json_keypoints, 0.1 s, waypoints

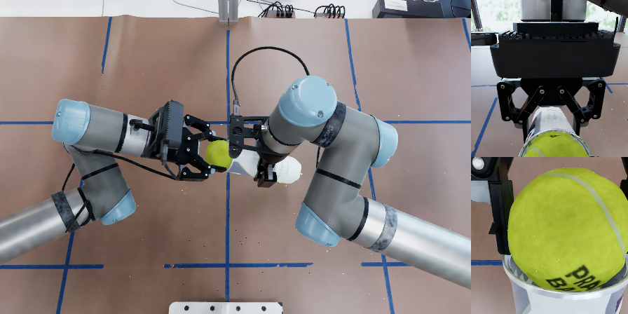R 428 -82 115, 0 18 -98, 100 -2 0, 74. L 429 1 176, -2 -85 -53, -100 2 0, 65. Camera 186 -20 807, 35 -1 -94, -2 -100 1
{"right": {"points": [427.5, -103.5, 233.1, 380.8, -81.1, 115.0, 475.2, -82.8, 115.0]}, "left": {"points": [430.8, 102.6, 238.9, 386.3, 1.4, 175.6, 471.6, 0.0, 175.4]}}

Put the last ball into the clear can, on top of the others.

{"right": {"points": [427.8, -103.8, 232.7, 401.1, -82.3, 114.5, 455.5, -83.3, 114.6]}, "left": {"points": [430.7, 105.3, 240.0, 375.3, 4.3, 176.6, 482.9, 2.6, 176.5]}}
